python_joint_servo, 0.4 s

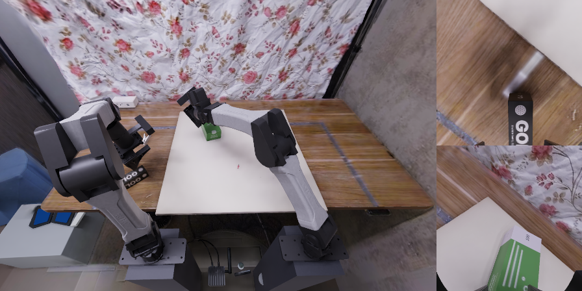R joints 40 137 119 -14 19 -17, 533 108 115, 83 26 -50, 49 -76 42, 49. L joints 23 96 76 -63 10 72, 285 385 101, 18 -11 -98, -75 -65 -7, 74. Camera -149 37 634, 69 0 -72, -2 -100 -2
right.servo_j([0.698, 2.396, 2.076, -0.239, 0.340, -0.297])
right.gripper.move(0.049)
left.servo_j([0.409, 1.669, 1.329, -1.101, 0.173, 1.260])
left.gripper.move(0.074)

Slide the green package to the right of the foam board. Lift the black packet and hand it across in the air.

right.servo_j([0.699, 2.393, 2.073, -0.238, 0.349, -0.307])
right.gripper.move(0.050)
left.servo_j([0.407, 1.693, 1.306, -1.126, 0.161, 1.262])
